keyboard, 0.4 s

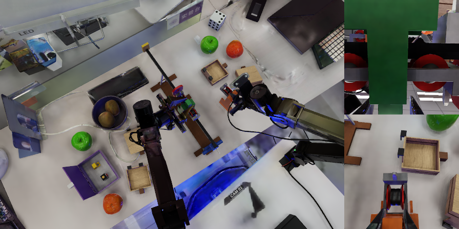R 250 925 305, -45 73 52, 76 0 65, 16. L 67 883 252, 81 28 52, -55 5 83, 37. Camera 1062, 1 97 23, 100 -1 0

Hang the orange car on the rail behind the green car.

R> a15 r47 s22 e1 x16 L> a6 r2 s4 z2
